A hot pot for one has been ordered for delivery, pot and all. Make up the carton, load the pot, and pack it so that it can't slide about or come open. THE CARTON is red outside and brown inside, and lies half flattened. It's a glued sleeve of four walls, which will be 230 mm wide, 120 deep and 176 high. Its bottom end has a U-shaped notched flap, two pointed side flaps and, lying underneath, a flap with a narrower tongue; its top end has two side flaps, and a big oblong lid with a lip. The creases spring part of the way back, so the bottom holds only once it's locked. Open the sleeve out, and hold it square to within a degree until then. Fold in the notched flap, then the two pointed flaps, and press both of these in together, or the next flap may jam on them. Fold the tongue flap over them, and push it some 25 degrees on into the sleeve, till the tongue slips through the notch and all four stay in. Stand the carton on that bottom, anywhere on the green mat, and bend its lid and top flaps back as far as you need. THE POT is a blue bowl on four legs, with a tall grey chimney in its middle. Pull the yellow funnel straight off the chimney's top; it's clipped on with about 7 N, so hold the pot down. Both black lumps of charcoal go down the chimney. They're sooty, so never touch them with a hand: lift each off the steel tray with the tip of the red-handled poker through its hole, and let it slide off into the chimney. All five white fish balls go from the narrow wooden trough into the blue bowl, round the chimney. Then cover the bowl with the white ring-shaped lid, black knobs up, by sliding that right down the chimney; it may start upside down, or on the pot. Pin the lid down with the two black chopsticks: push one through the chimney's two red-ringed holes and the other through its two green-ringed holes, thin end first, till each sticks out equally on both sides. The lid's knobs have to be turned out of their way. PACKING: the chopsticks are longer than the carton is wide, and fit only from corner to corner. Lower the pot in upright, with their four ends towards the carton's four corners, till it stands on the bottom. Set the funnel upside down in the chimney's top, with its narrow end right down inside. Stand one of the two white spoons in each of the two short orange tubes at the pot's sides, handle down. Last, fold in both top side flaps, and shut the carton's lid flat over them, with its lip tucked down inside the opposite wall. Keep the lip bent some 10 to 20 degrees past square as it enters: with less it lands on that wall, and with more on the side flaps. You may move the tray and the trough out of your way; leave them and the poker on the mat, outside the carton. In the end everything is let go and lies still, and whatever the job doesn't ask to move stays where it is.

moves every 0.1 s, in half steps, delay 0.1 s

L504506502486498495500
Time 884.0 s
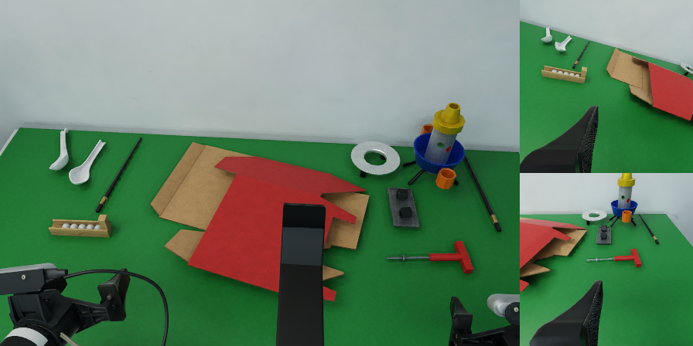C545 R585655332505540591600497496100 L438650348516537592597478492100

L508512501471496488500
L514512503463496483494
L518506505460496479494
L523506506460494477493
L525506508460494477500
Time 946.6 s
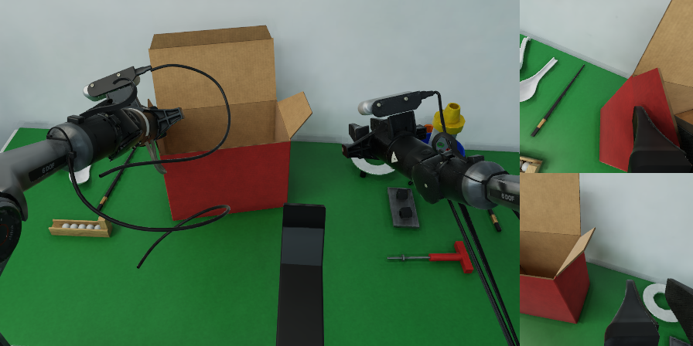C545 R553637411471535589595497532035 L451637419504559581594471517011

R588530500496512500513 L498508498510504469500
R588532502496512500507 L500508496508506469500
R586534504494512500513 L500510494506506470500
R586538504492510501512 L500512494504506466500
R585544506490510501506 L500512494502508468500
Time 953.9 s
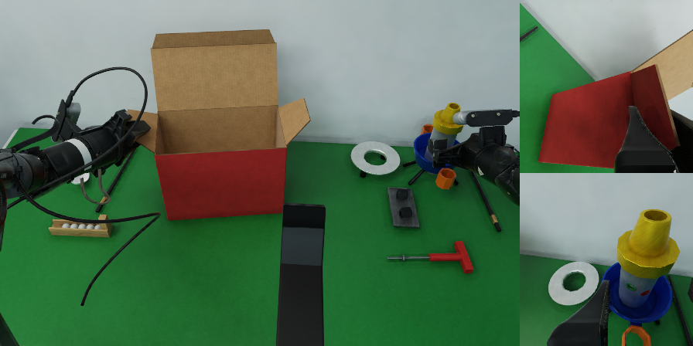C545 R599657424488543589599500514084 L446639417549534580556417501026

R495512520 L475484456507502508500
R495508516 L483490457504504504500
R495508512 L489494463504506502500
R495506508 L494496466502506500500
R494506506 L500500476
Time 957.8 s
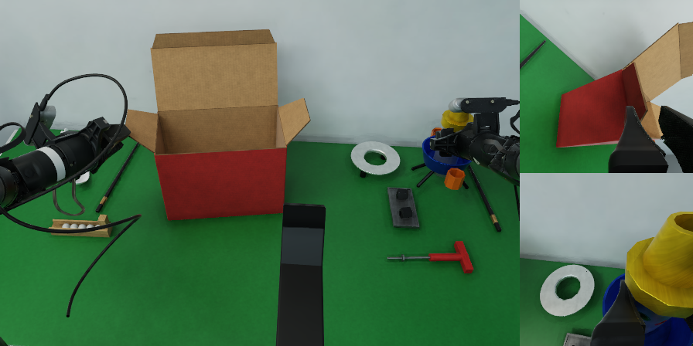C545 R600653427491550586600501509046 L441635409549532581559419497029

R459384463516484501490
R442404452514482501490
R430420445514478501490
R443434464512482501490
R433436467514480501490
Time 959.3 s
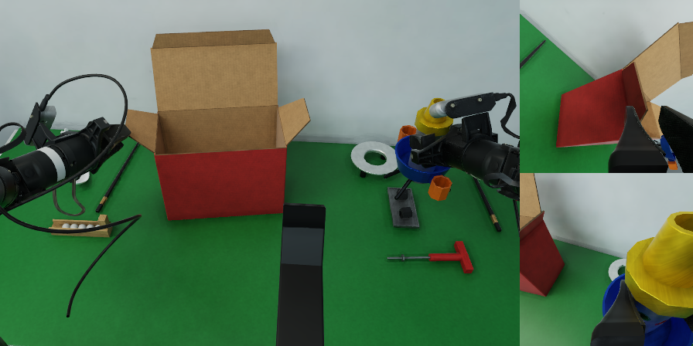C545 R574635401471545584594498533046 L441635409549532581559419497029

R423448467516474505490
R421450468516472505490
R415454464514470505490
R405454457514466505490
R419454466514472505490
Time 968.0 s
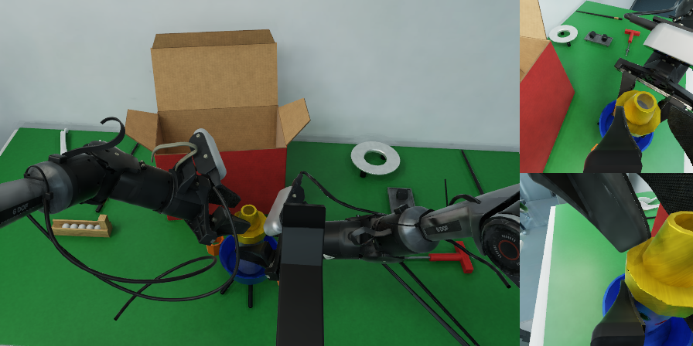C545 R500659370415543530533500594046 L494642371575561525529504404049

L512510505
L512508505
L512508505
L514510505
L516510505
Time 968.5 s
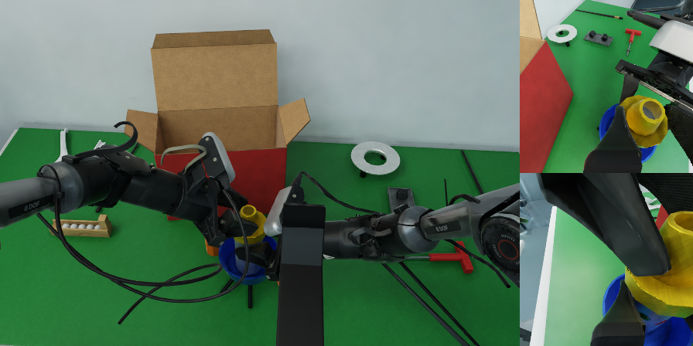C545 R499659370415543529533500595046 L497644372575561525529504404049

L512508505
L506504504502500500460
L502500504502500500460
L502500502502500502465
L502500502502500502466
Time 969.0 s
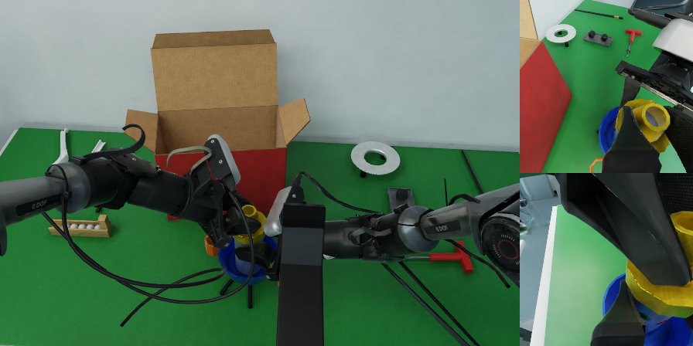C545 R499659370415543529532500595046 L498645372575561525528504404034

L502500502502500502466
L502500502502500502466
hold
hold
hold
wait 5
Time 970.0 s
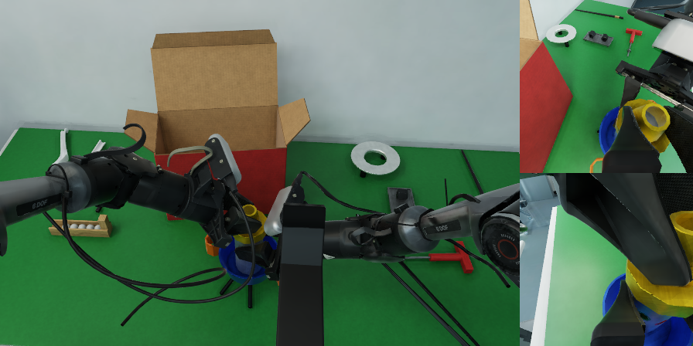C545 R499659370414543529533501594046 L498645372575561525528504404034

R502512498500500496490 L500486498
R506522498497500492490 L500470498
R510530495497500490490 L500458498
R512536497495502488490 L498446500
R514542497495502486490 L496432500502498494490
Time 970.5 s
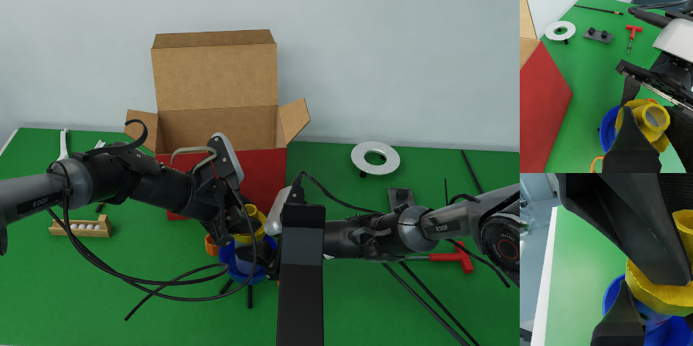C545 R499659370414543529533501595046 L498644372573564524527504404034

R518550495495502484490 L490426503503498492490
R518550495493502484490 L470436506
R518548497493502484490 L454448507
R512534499495502488490 L462464505
R508520501498502494490 L476478498
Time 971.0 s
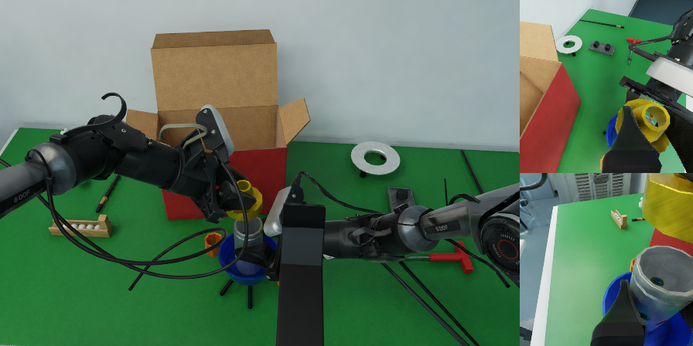C545 R499659370414543529532500595046 L495632375575561526529506404034

R504510502498502498490 L487488493
R500498504500502502490 L491492493
R500500502500502500534 L492490495
R502502502500502500534 L492490495
R502502502500500500528 L492492495
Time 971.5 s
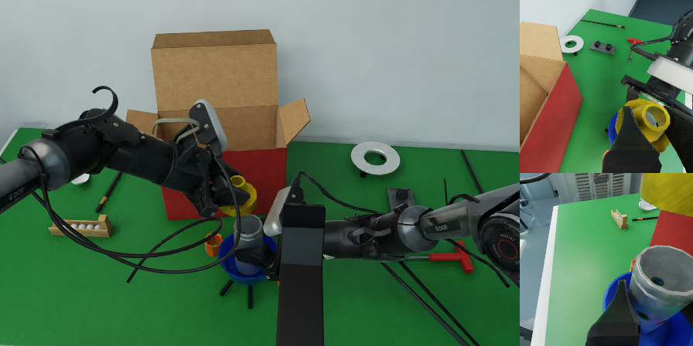C545 R499659370414543528532501595071 L494631375575561525528505404034

R502500504502500500509 L492492495
R504500506 L492490495
R504502506 L492490495
R504502506 L494492494
R504502506 L494492494
R506500506 L492490495
R504500506 L492490495
R504500506 L492492495
R532498496504504498500 L492492495
R561494486504504498500 L492492495
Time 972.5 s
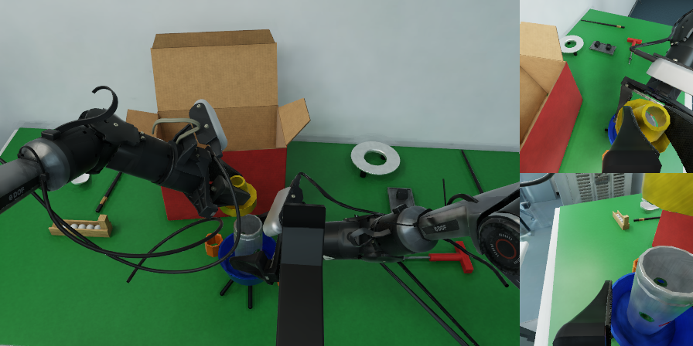C545 R499660369414543528532503595079 L494631375575561525528505404034

R565492483506504498500 L492492495
R573486483508506497500 L492492495
R579484478510508497500 L496494494
R569486481510508497500 L498498496
R572498493509514491500
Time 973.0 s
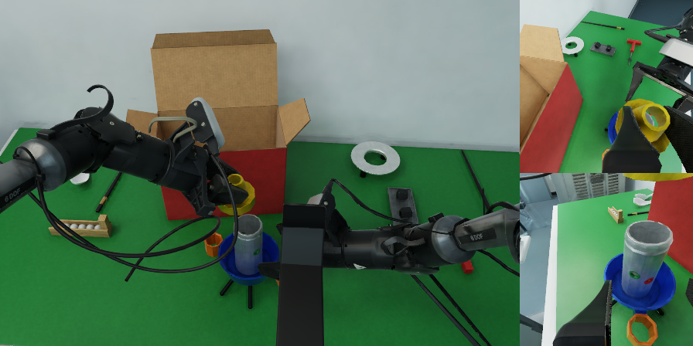C545 R513658365416543532537502593079 L493630375575560526529505404034

R576506502509520485500
R589514516508530477494
R596520525508536473494
R594522529506538471493 L528504502498496502490
R590520528506538471500 L559506506498492502490
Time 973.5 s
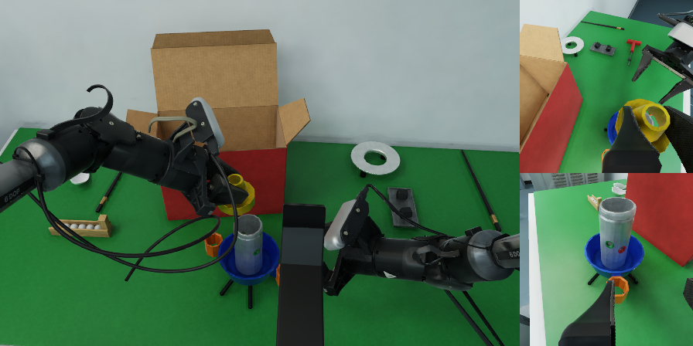C545 R527660366427550547551493586072 L494630374575561525528504404034

R578514522504532476500 L569504509500492502490
R580514522502532478500 L574512521500486502490
R582514522500532476500 L578522522500484504490
R576514519498528478500 L572524521500486504490
R577514516496530478492 L572532521502484502490
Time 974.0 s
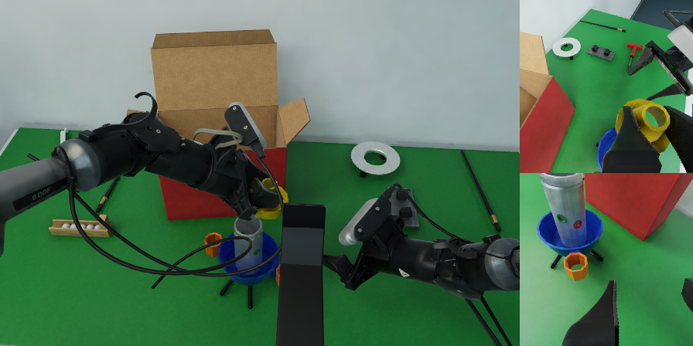C545 R540661369446558561566484574071 L509633374572563528534503406034

R581514514494530478492 L574538521504482502490
R579512512494530478500 L570540521504482502490
R579514510490530479495 L568546521504482502490
R579512510489528481495 L566552523504482502490
R579510510489528481500 L566554521506482502490
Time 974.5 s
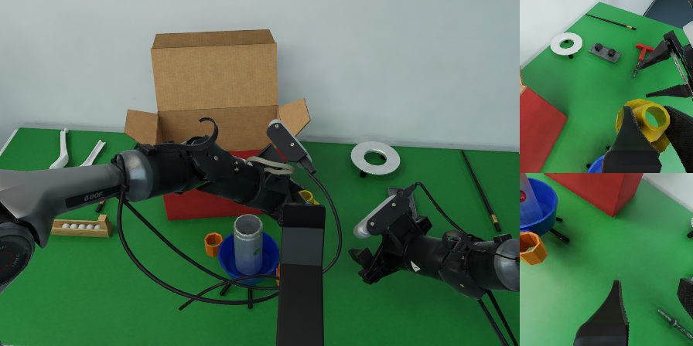C545 R553664371466568565576480561059 L522643376567565536544504410034

R577506510489528483500 L562558522506482500490
R577506506487530485500 L560562520508482497490
R575506505485530487500 L556560520508484495490
R572506499483528489492 L554564520508486495490
R572506495481528491492 L552566520508486493490
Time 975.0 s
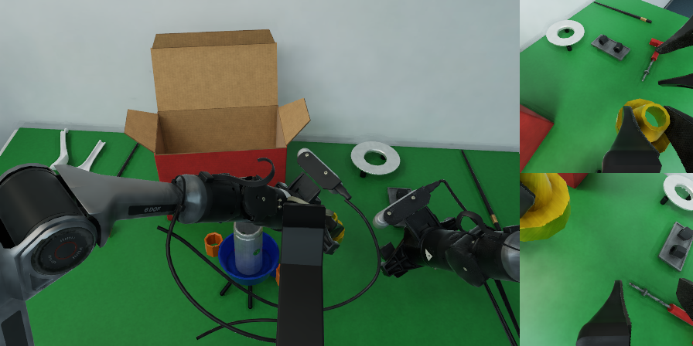C545 R566666372484576563585478548055 L532658378562566543553506415034

R570506493481526491500 L547564519507488491490
R575508489476530496500 L541568515505490490490
R581512486472534498500 L537572513507494489490
R559510486478524500500 L529546510507498489490
R557514480474526504493 L523538506505502492490
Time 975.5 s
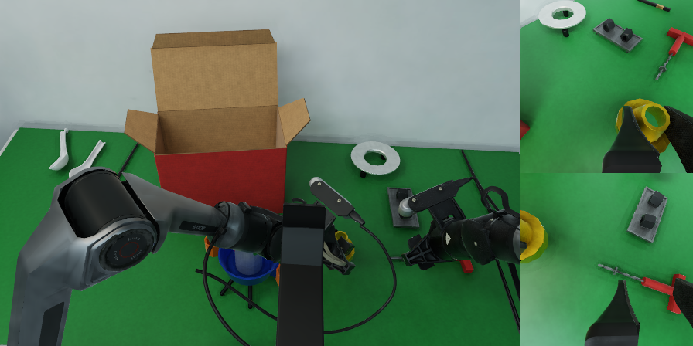C545 R578667371498584554593482532051 L537674380559564548560505420034

R563514477472528506493 L516534503505504492490
R549512482476522506500 L512528501506504494490
R545512481478520508500 L508524501506504496490
R543510481481520509500 L506518502504504496490
R545508481481520511500 L506514502504502496490
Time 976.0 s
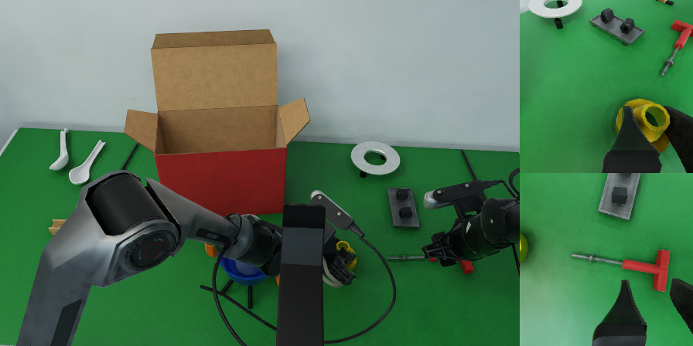C545 R588668369502591542598490518045 L539679380562562548559504419034

R529506484485514509500 L504510502
R523504488487510509493 L504506502
R521504490489510509493 L504504502
R521502490489510509500 L504502502
R519502489491508509500 L504502502
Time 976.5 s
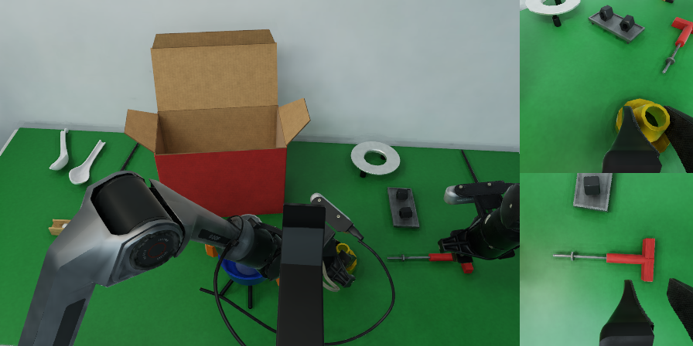C545 R593669368501593536600496508039 L539680380562562548559504419034

R519502489491508509500 L504502502
R517502491491508509500 L504502502
R517502491491508509500 L504502502
R511502491492504507500 L504502502502502498516
R505502492494500504500 L502502500502502498516
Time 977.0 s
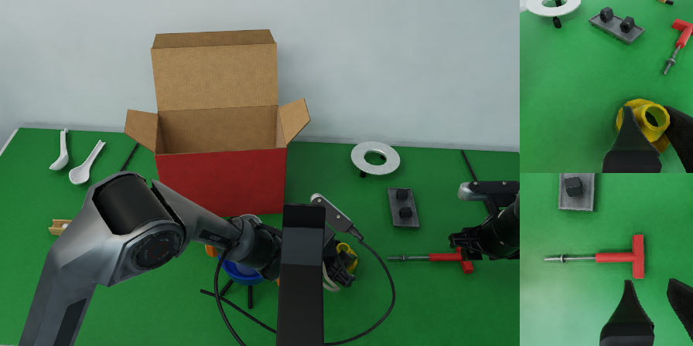C545 R597669368499595533600501501039 L539680381563561548559504419035

R499502492 L500502500500502500514
R499502492
R500502494 L498506498
R500502494 L498506498
R500500494 L498506498
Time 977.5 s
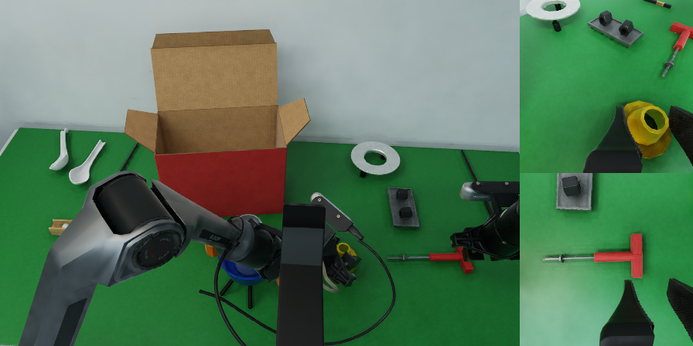C545 R597669368498595532600501501039 L540680381564560548558504419049

R500500494 L498506498
R499500492 L498506498
R499500492 L498506498
R499500492 L498506498
R499500492 L498504498
R499500492 L498504498
R499500492
R500500494
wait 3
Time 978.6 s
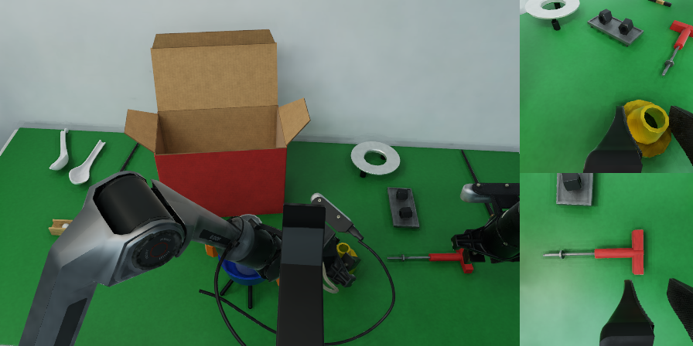C545 R597669366497595530600502502039 L539680381563561548558504419049

hold
R501516508 L485478489
R501532512 L470454480
R501534514 L470450480
R499532514 L473440482
R499530510 L475444484
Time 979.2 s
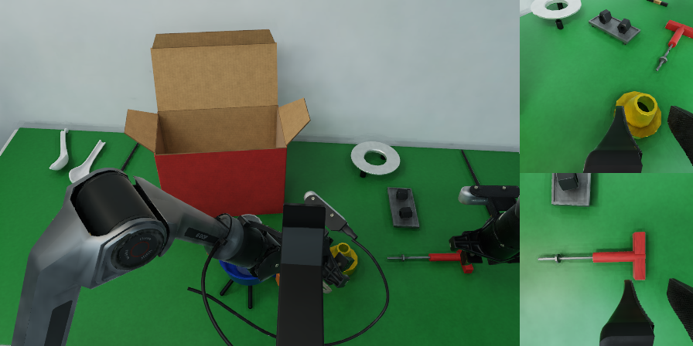C545 R598672368497595530600503501039 L535676378563562547558504418049

R496530506 L475450484
R496528504 L479456485
R496522500 L487468491
R496524500 L494478494
R494526500 L498486498
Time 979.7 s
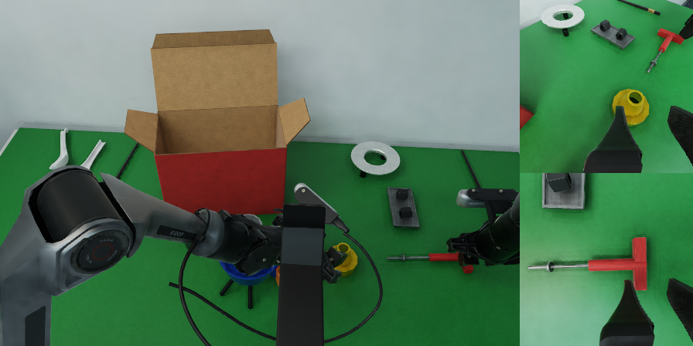C545 R598676370497595531600503501039 L531668375563562547558504418049

R494528502 L498488498
R494528502 L500488500
R494526500 L500488500
R494526500 L500488500
R494524500 L500488500
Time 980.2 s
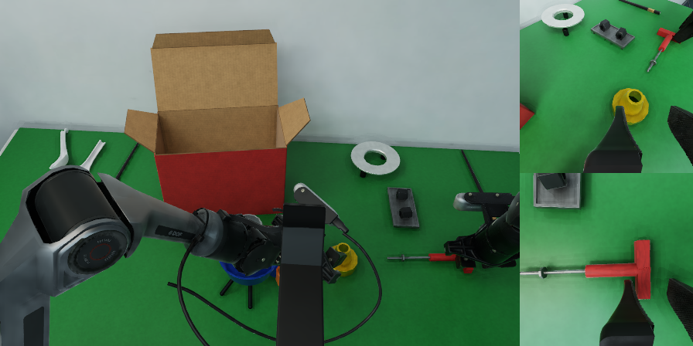C545 R598680371497595531600503501039 L531669375563562547558504418049

R492518499 L500488500
R492512497 L500486500
R494510494498498498461 L502486500
R494510494498500498461 L502488500
R494510494498500500476 L502488500
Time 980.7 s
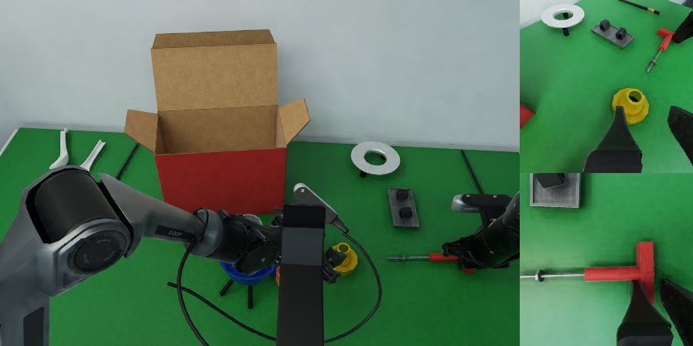C545 R598681372497595531600503501013 L531669375563562547558504418049

R496508494498500500487 L502488500
R496508494498498498488 L502488500
R496510494498498498488 L502486500
R496510494 L502488500
R496508494 L502492500
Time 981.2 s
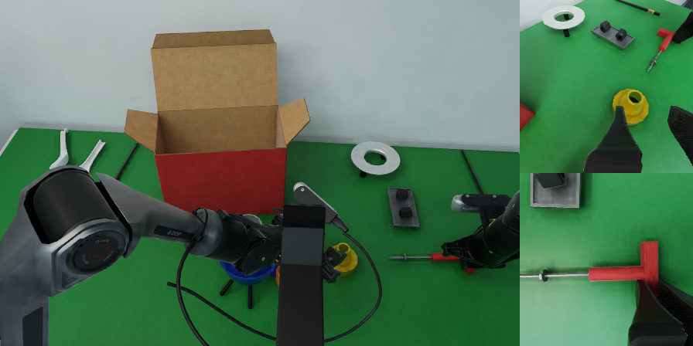C545 R598681372497595531600503501013 L531668375563561548558504419049

R496508494 L502494500
R496508494 L502496498
R496508494 L500496500
R496508494 L500496500
R496508496 L502494500
R496508494 L502494498
R496508494 L502496498
R496508494 L500496500
R496508494 L500496500
R496508494 L502496498
R496508494 L502496500
R496508494 L502494498
R496508494 L502494498
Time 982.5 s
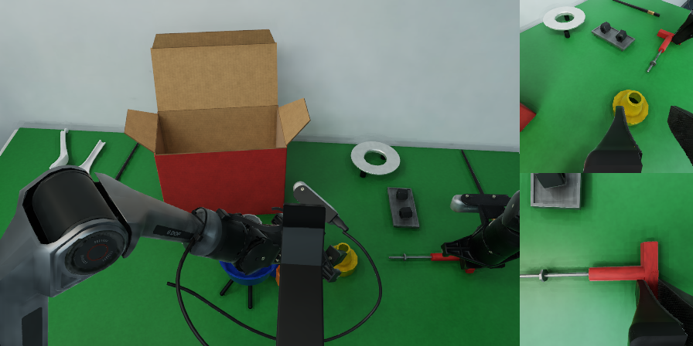C545 R598681372498595531600502501013 L531668375563561548558504419049

R496508494 L502496498
R498508494 L502496498
R498508494 L502496500
R498508494 L502496500
R498508494 L502496498
R498508494 L502496498
R498508494 L502496498
R498508494 L502496500
R513476509 L502452522506496496500
R528444524498502500490 L503408544509494491500
R545436543500502498490 L492394553511492491500
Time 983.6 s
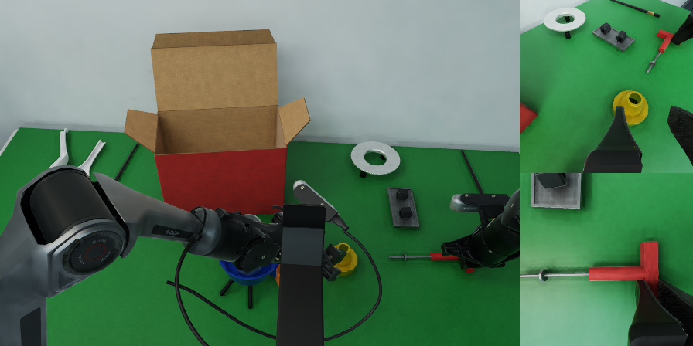C545 R598680373497595530600502502013 L531663377563560549558505419049

R558436556 L478400554509490491500
R562444560504504496490 L467422542506490496500
R562456558502502496490 L451440538502488500500
R562464554 L438448535500488502500
R558468550502498498490 L436456533500488504500
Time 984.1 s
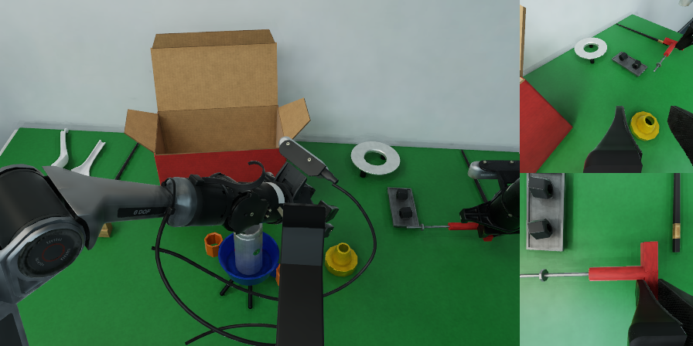C545 R609671385499595531600500501013 L524647385561556556564506424049

R553472546502496496490 L426472527498486506500
R549476545502494496490 L420486524497484508500
R547478545502494496490 L411494522495484508500
R537482533 L433498517495488508500
R532488528 L433502515494486506496
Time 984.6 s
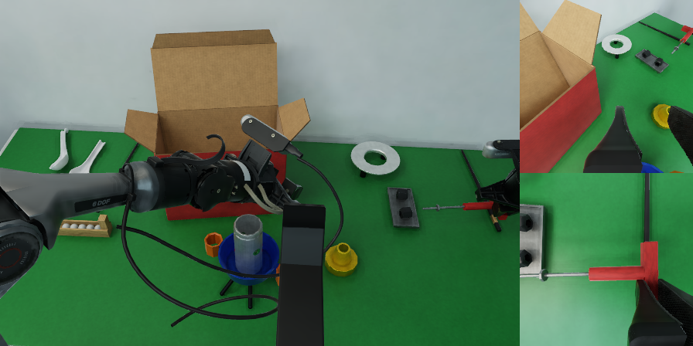C545 R617668394500595531600499504013 L508643391552560561572508431049

R530494528500496498490 L427506513492486507500
R532500532502494496490 L413510516493482509500
R526496524502494496490 L433508513495486508500
R517504515 L433512511492486507500
R511512509 L427514511492484507500
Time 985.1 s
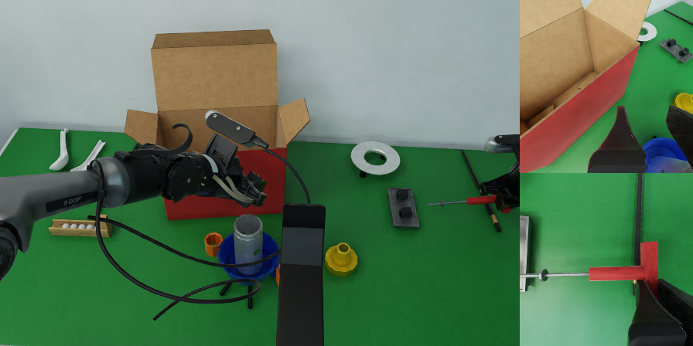C545 R620671398500595530600498507013 L494644393543565562578508438046

R507520510 L413518512490482507500
R507514510 L432514509492486505500
R498510506 L432514507492486505500
R492506505 L428516507492484505500
R486504503 L416520508490480507500
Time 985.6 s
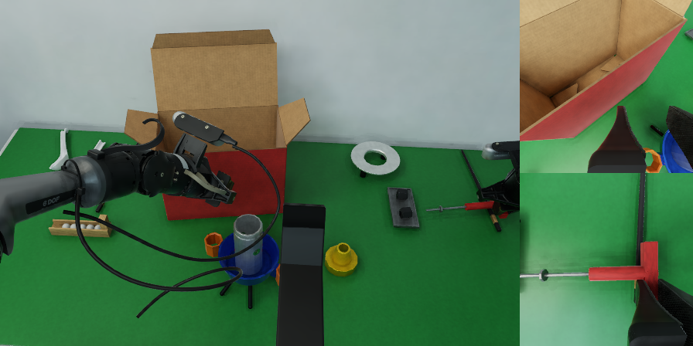C545 R621676399501595530600497507013 L479647395533570563584508446046

R488500505 L434518505490484505500
R484496505 L432520503490484505500
R482492505 L426522503490482505500
R480492503 L416526504488478505500
R484488503 L434520503490482505500
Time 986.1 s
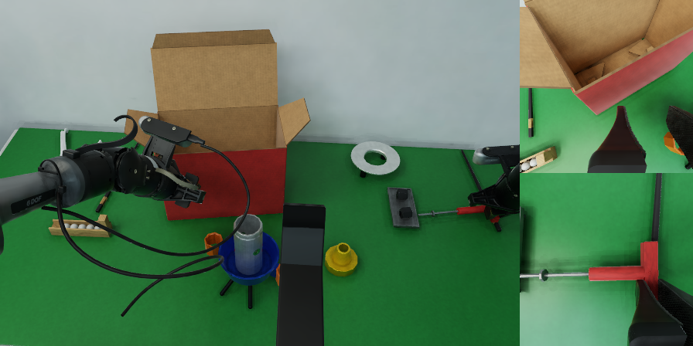C545 R617678398500596529600497508013 L463652396522575562590508458046

R492482505 L436522501488482503500
R499478508 L428526499488482503500
R501478508 L416532498486478505500
R501478508 L434526497488484505500
R501476508 L435528495486482503500
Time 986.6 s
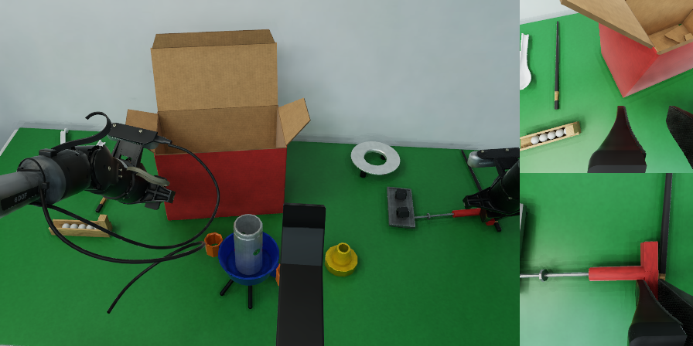C545 R616679398500596529600497507013 L449656396513580559595507470046

R501478508 L429536493484480501500
R501478508 L419542492482478503500
R501478508 L435538493484482503500
R501478508 L445536492484486501500
R501478508 L451532491486488501500
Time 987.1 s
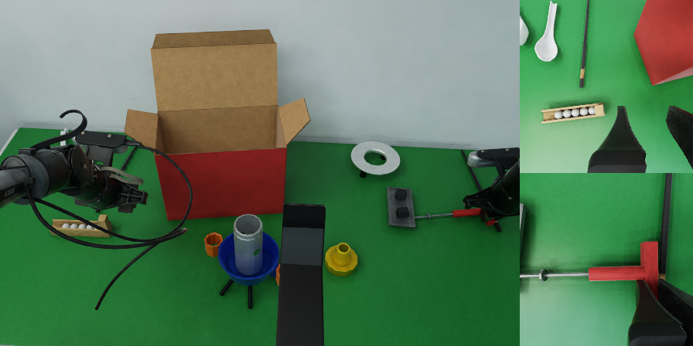C545 R616679398500596529600497507013 L436660395505585553598506482046

R503480508 L455530493486488501500
R502486506 L464526495488490499500
R502492504 L470522496490492499500
R502494504 L476516498492494499500
R502494504 L480514501494494500500
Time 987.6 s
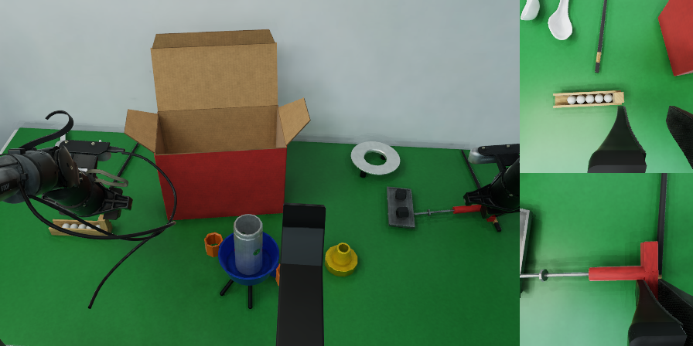C545 R615677398501595531600497507013 L428665393501588547599505488046

R502496502 L482512501496494500500
R502496502 L480510503496494500500
R502496502 L478510504496494500500
R502496502 L482510503496496500500
R502496502 L488508503
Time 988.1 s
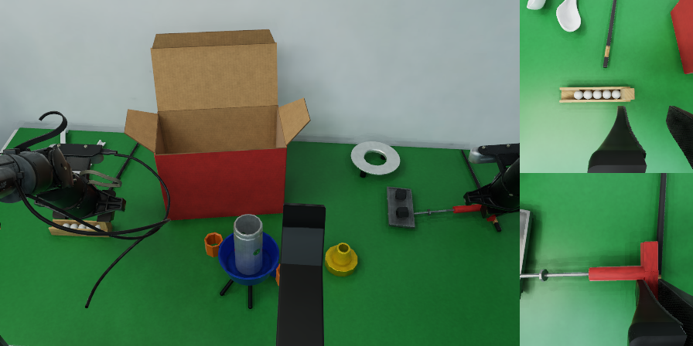C545 R615677399501595531600497507013 L425666392500589546599505491046

R502496502 L494504504
L496504504
L498504504
L498504504
L498504504
L496504504
L496504504
L496502504
L498502504
L498502504
L496502504
L496502504
L496502504
L498502504
L498504504
L498502504
L496502504
L496502504
L496502504
L498502504
L498502504
L498502504
L496502504
L496502504
L498502504
L498504502
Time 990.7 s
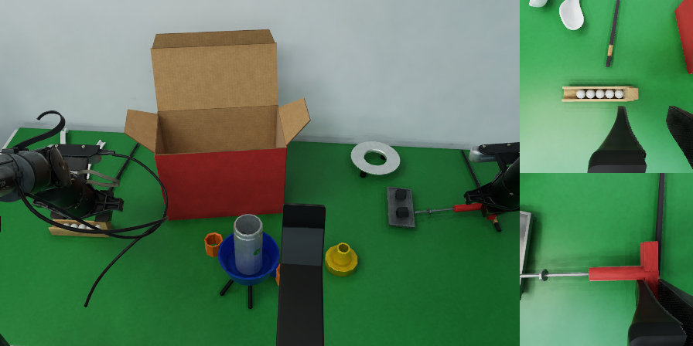C545 R616676399501595531600496507013 L425667393500589545600505491046

L498504502
R496500502500496500490 L498502502
R492500505 L498502502
R490500507502494502490 L498504502
R488500505502494502490 L498502502
R484502505502494502490
R484502507502494502490
R476502504 L498502502
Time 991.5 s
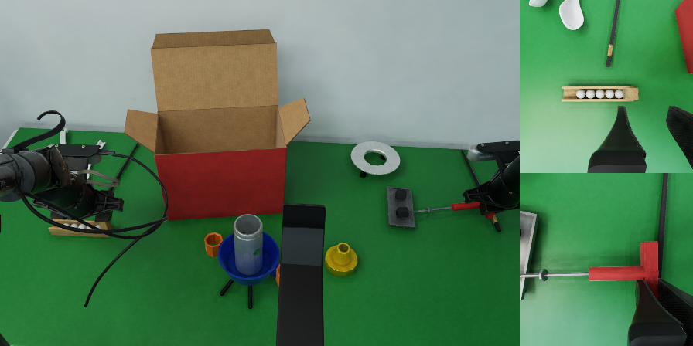C545 R614676400500595532599497510013 L425667393500589545600505491046

R470504500 L498502502
R464504499
R462508495
R466508494
R468508494
